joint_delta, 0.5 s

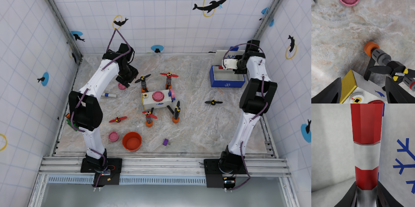R joints -15 129 113 -43 -9 -101, 548 -428 111, 52 0 -85, 85 -2 52, 20. L joints -19 109 102 -66 2 -71, 404 166 171, 27 -13 -96, 76 -58 29, 50. Camera -172 14 950, 49 2 -87, 1 -100 -2

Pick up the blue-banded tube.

R500502502498499501480 L567555491463376427501
